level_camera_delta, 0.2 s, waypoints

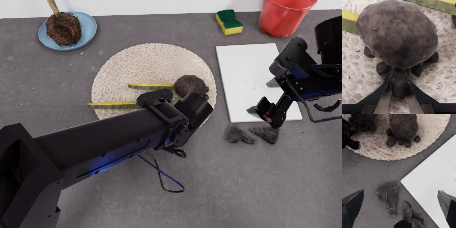R 200 446 325, -45 82 35, 61 1 79, 91. L -28 582 331, -19 81 55, 95 1 32, 20. Camera 602, 0 84 54, 100 0 0

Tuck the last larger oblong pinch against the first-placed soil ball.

R500500500500500500501 L496498503502499502493
